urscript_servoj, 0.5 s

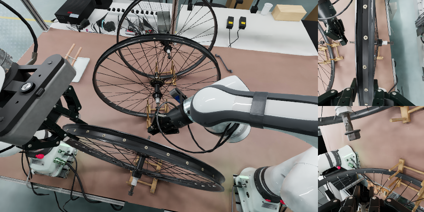R joints 47 -21 26 -150 85 146 6, 88 -6 281, -27 69 -67, -8 -71 -70, 19. L joints -39 -51 -30 -122 -30 89 31, -20 145 514, -2 -22 -98, -99 11 -1, 30. Camera -105 -63 839, 48 8 -87, 16 -99 0
servoj([0.8268, -0.3679, 0.4523, -2.6156, 1.4825, 2.5427, 0.1033]) # right
rq_move(201) # right
servoj([-0.6743, -0.8926, -0.5247, -2.1367, -0.5222, 1.5478, 0.5482]) # left
rq_move(169) # left

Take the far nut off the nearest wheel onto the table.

servoj([0.8145, -0.3904, 0.4213, -2.6218, 1.4359, 2.4945, 0.1182]) # right
rq_move(254) # right
rq_move(254) # left
